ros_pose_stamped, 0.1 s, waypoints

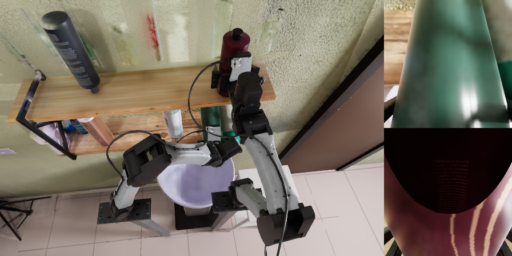R 349 -206 400, 100 1 -6, 1 -100 1, 98. L 251 -158 47, 72 -8 -69, -4 -100 7, 87. Camera -159 -43 884, 51 -3 -86, -9 -100 -2
right_pose: {position: {x: 0.3487, y: -0.2057, z: 0.3995}, orientation: {x: -0.727, y: -0.006, z: -0.687, w: 0.001}}
right_gripper: {position: 0.0982}
left_pose: {position: {x: 0.2512, y: -0.1578, z: 0.0466}, orientation: {x: 0.918, y: -0.003, z: 0.393, w: 0.040}}
left_gripper: {position: 0.0870}

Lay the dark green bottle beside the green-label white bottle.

right_pose: {position: {x: 0.3486, y: -0.2047, z: 0.4177}, orientation: {x: -0.709, y: -0.006, z: -0.706, w: 0.002}}
left_pose: {position: {x: 0.2564, y: -0.1721, z: 0.0258}, orientation: {x: 0.923, y: -0.007, z: 0.383, w: 0.042}}
left_gripper: {position: 0.0473}
